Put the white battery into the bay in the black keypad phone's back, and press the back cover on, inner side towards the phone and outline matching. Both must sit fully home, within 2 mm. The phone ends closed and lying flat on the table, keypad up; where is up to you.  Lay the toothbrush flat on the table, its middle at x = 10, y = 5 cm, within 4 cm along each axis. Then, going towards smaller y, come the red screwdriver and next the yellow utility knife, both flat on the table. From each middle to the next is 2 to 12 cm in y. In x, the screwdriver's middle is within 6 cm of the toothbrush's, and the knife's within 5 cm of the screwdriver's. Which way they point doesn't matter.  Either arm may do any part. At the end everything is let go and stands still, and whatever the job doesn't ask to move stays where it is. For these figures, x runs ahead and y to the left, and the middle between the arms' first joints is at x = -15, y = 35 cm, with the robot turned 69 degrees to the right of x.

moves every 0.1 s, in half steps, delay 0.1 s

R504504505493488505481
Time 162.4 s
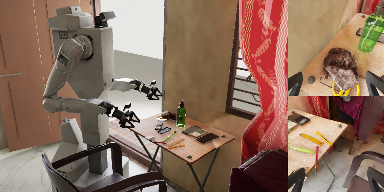C520 R492686629587536467465499406089e345674689 L536685746587537469466501406089e384674794

R509508512484474510481 L501496504
R510510509479468514491 L501496504
R510510509478468515500 L501498502
R510510511479468512500
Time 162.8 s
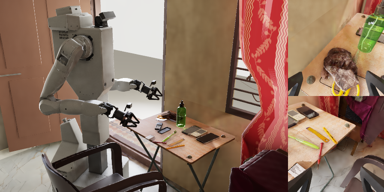C520 R494687631589539478481489402069e342673677 L536685746587537469466501406089e384674794

R509512514479468512500
R508512510479468512500
R510510511479468512500
R509510507479470512500
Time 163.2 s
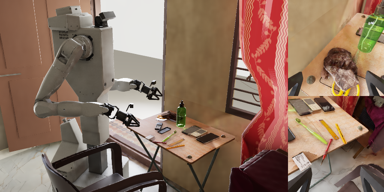C520 R496689635589545494505475403069e341671658 L536685746587537469466501406089e384674794

R510508509479468512500
R510510509479468512500
R511510507477468513500
R511508507479470512500
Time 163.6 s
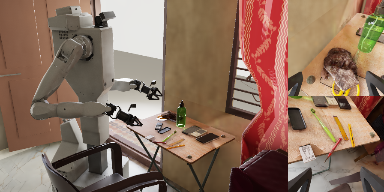C520 R498692638585552507529464411069e343667640 L536685746587537469466501406089e384674794

R511506507479468512500
R511508507479468512500
R513508506478468510500
R514506503478470510500
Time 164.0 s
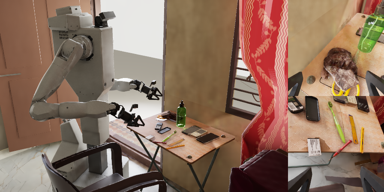C520 R499694640577561518552457426069e349662624 L536685746587537469466501406089e384674794

R513506506478470510500
R514504503478470510500
R514504503480468509500
R516504503480468509500
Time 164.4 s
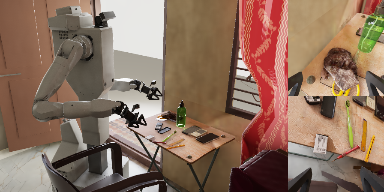C520 R501696643566571525570454446069e358657611 L536685746587537469466501406089e384674794

R516504503480470509500
R517502505480470509500
R517502505479470507500
R518502504479470507500
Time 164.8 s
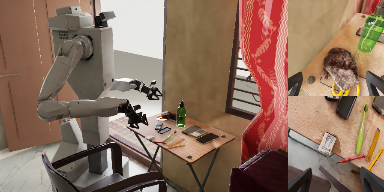C520 R502698646553579529584455469069e368653603 L536685746587537469466501406089e384674794

R518504504480468509500
R519504506480468509500
R520502503479470507500
R520502508482470509500
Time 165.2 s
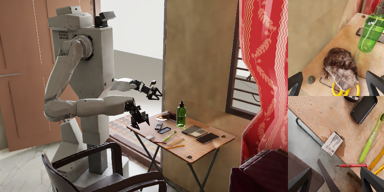C520 R504700647540587528591460496069e379651599 L536685746587537469466501406089e384674794

R517504513482470509500
R520502514482470509500
R519502517482468509500
R520502514482468509500
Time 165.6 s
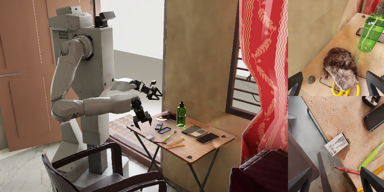C520 R506702649526594523593469522069e390651598 L536685746587537469466501406089e384674794

R521504516484470508500
R521504516484470508500
R519506517483468511500
R519506517483468511500
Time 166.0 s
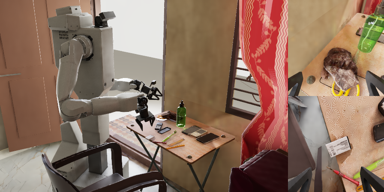C520 R508704650513598516587481545069e401651599 L536685746587537469466501406089e384674794

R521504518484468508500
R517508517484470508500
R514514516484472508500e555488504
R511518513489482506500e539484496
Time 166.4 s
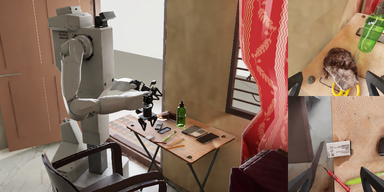C520 R510706653503600505576494565069e410651602 L536685746587537469466501406089e384674794

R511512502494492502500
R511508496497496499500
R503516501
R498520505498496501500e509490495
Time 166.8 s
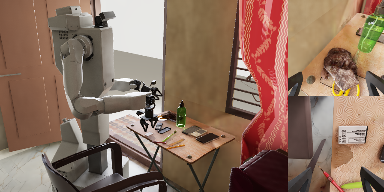C520 R511708653501600501572499569069e415649601 L536685746587537469466501406089e384674794

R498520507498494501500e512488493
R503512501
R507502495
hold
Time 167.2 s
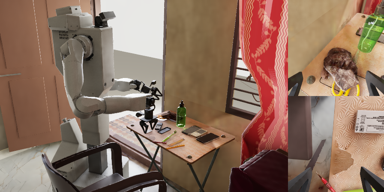C520 R511712654500600500570500572069e417648601 L536685746587537469466501406089e384674794

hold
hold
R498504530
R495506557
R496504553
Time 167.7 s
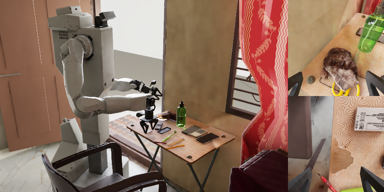C520 R511712655501600499571500571069e417649601 L536685746587537469466501406089e384674794

R496504559
R495506551501502502500e523500511
R494506549e524496508
R499500532
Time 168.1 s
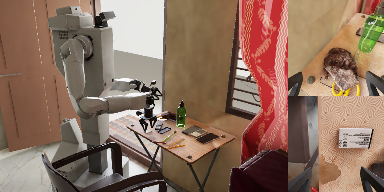C520 R509714665499600499570501571069e420651605 L536685746587537469466501406089e384674794

R509492524
R504496524
R499500526e515494501
R499500528e519490500
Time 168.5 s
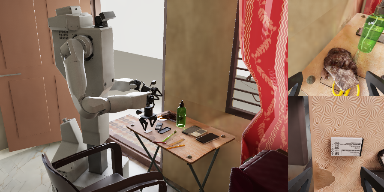C520 R510713669500600499571501571069e423651606 L536685746587537469466501406089e384674794

R501498521
R504496518
R501498521
R500500523e515492501
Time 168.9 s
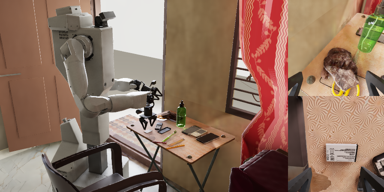C520 R510714672499600499571501571069e425650606 L536685746587537469466501406089e384674794

R500500517e514492497
R503496508
R505494502
R503496503
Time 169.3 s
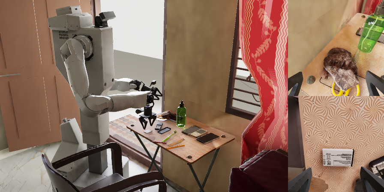C520 R509714674499600499570501571069e427649606 L536685746587537469466501406089e384674794

hold
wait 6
R498514501
R499528503
R497534503
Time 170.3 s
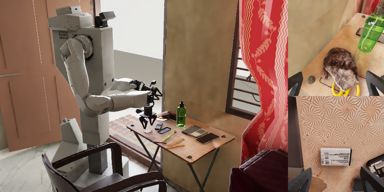C520 R510714675500600500571500571069e427649606 L536685746587537469466501406089e384674794

R494534502
R490532502
R492526503e502498499
R494522502e503496497
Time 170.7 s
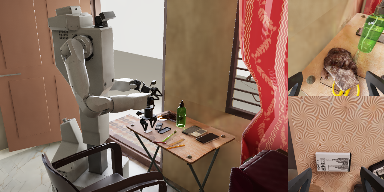C520 R511719676501600500571500571069e427650608 L536685746587537469466501406089e384674794

R495518498
R503512497
R501512497
R499512498
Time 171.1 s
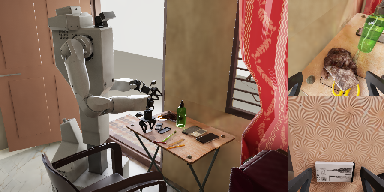C520 R510722676500600500571500571069e427650608 L536685746587537469466501406089e384674794

R497510499
R497508499500502500479
R498506501500502500479
R498506501500500500489
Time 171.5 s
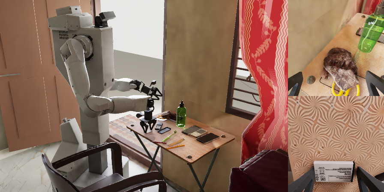C520 R510723676500600500571500570056e428650608 L536685746587537469466501406089e384674794

R496506499
R497506499
R497504499
R497504499500500500506
R497504499
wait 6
R500476500509498495500 L498498484495514498463
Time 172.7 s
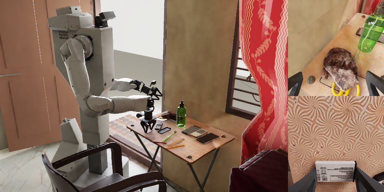C520 R510723676500600500571500570053e427650607 L536685746587537469466501406089e384674794

R500450500517498488500 L495498468488528496463
R498438494522498484500 L493500464487536494477
R500438489524496483500 L495504470489534493500
R498448494527496482500 L495502468489534493500
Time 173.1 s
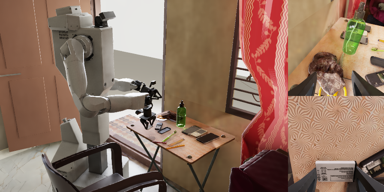C520 R512714677510599512569484571053e422648603 L534684739581531449449494414050e387674801

R497452497529496481500 L494502466488534496500
R495456498529496481500 L498500465487534494500
R497456497529496481500 L498498465487534494500
R497456497529496481500 L498500467487534494500
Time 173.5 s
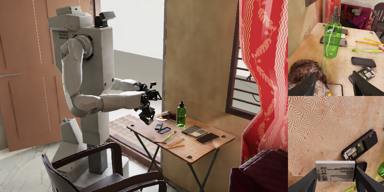C520 R513704678524591534562459566053e413644596 L532684732567522429429488430051e394674809

R497456497527494482500 L498498465487534494500
R497460497527494482500 L497500463487534494500
R499462498529496479500e451494488 L497500463487534494500
R499468498529496479500e452498492 L498500465487534494500
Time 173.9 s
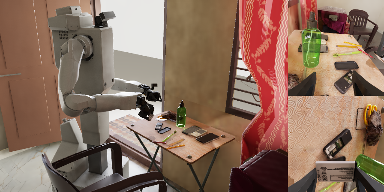C520 R514695678536577553551436557053e404641591 L531684725547511413414485451051e404675814

R494476500529496481500 L498498465487534494500
R494482500528494483500 L500496466487534494500
R499480496527496482500 L500496466487534494500
R504480494527496480500 L500498464487532492500
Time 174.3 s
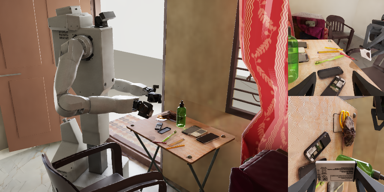C520 R515689680544556570538418542053e396641591 L528683717524500403404485476051e417677815

R499484498529496481500 L502496463487532492500
R500488500529496481500 L500498464487534494500
R500488500527496482500 L502496465487534494500
R503486503529496481500 L505494466487532492500
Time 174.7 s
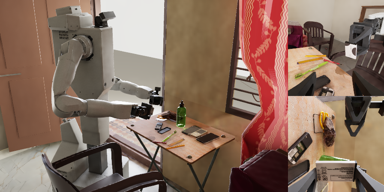C520 R515685679549533581523406524053e392643592 L526683709499490401401488502051e430678811

R505480507530496478500 L504494464485532495500
R505482507529494481500 L502494463485534495500
R503484508529494481500 L503494463485532495500
R508482505529496479500 L499490456487528494500
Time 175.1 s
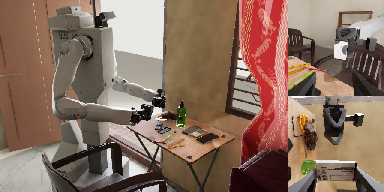C520 R516681680549507587507400504053e392647595 L525683703474481405404493528051e443679805

R506482506527496482500 L497488456490522495500
R505490507517496489500 L497490469492514496500
R504492505512498491500 L496492478496506499500e529492502
R505488502510500492500e516498498 L493492481497504499500e524490515
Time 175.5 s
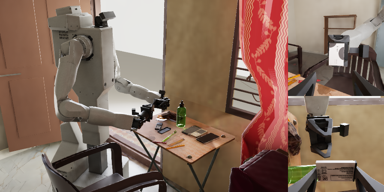C520 R516679680546487588496401488053e393652599 L524681695461475412409498541051e452679797

R505488502511500494500e518494496 L493498488
R505490502506498494500 L499494492499502498500
R511482494506500494500 L494496489
R510486498506500494500 L493496488500502500500e515494507
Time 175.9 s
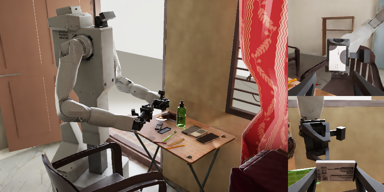C520 R516678681545480587492402481053e395652600 L522680693459474413410498543051e454678798

R507488502508498493500 L495496487499504498500e519492510
R506490504507498495500 L496496489
R505492502 L504494499
R504492501 L505498502
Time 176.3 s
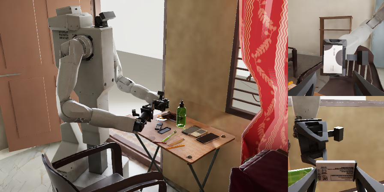C520 R517677681544475586489403477053e396653601 L520680689456474414411499545051e456677799

R504492501
R504492501
R503492501
R503494501
R503496501
R502496499
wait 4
L495492485
L490486474
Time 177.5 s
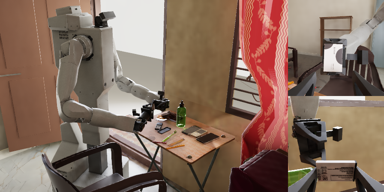C520 R517677681544474586489403477053e397653601 L520680689457474413411499545051e457677799

L487484471499500498500
L486484473
L484490474
L488494479499502498500e510498498
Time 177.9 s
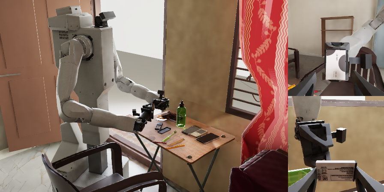C520 R517677681544474586489403477053e397653601 L520677686458474413410500544051e457678798

L491492482e511496500
L492492484
L493492488
L494494489
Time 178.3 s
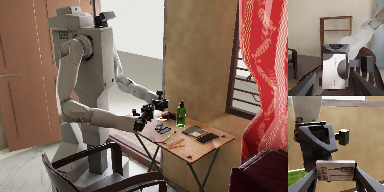C520 R517677681544474586489403477053e397653601 L518677682457474414411500545051e457678797

L495496491
L495496491
L495498493500500500477
L496498495500500500477
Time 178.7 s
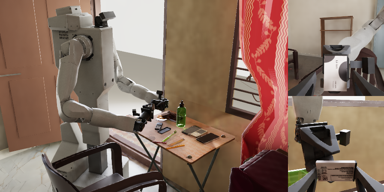C520 R517677681544474586489403477053e397653601 L518676682457474413410501544046e457677797

L496498495500502500488
L494498496
L497498497
hold
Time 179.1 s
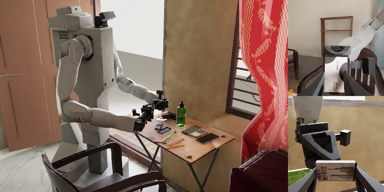C520 R517677681544474586489403477053e397653601 L518676682457474413410501544027e458677797

hold
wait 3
L498500501500500500520
L499500498500500500520
L497502497500500500512
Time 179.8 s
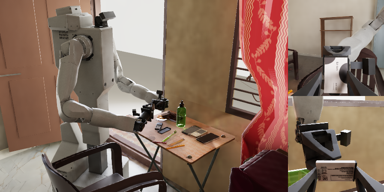C520 R517677681544474586489403477053e397653601 L518676681457474414410501544040e458678796

L494502496
L494502494
L491500493
L496500495
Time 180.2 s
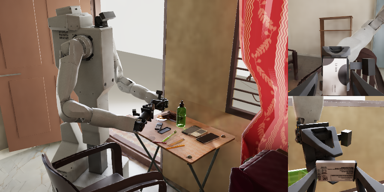C520 R517677681544474586489403477053e397653601 L517676681456474414411501545047e457678796

hold
hold
hold
L500502500500498500482
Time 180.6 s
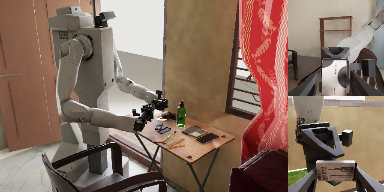C520 R517677681544474586489403477053e397653601 L516675680456474414411502545047e457678796

L500502500500498500482
L500500500500500500490
L502500499500500500495
L502500499500500500495
